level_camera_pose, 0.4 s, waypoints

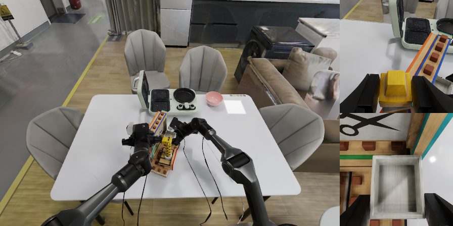R 41 793 564, -53 82 22, 37 0 93, 52. L -105 589 439, -13 44 89, 99 1 14, 31. Camera 875, 2 73 69, 100 -2 0
R510698391447582522537500593052 L474647360487544589599501514031

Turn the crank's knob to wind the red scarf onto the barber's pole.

R512705388451585516536504593038 L474647360488544589599500514017
